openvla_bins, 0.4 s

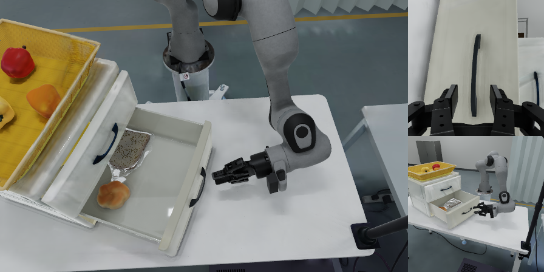R 47 127 803, -95 30 9, -23 -49 -84, 37. Camera 862, -3 -50 -87

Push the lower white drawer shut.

114 131 127 129 128 129 98
